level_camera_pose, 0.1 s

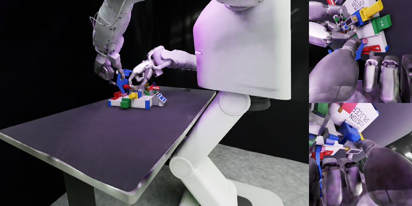R -94 139 825, -15 90 -40, 95 3 -30, 16, tips -36 -83 196, -34 -105 195, -18 -75 99, 1 -78 90, 19 -87 80. L -183 102 794, 48 83 29, -88 47 12, 35, tips -46 74 198, -44 118 198, -17 75 101, 3 76 93, 21 82 84. Camera 243, 0 26 97, 100 0 0
R477535456485590460595503470016t500500500i500500500m500500500r500500500l500500500 L454525449548583529412547512035t500500500i500500500m500500500r500500500l500500500

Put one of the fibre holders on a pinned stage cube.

R476535456484590460595504469000 L454525449548583529412547512036t500501500i500499500
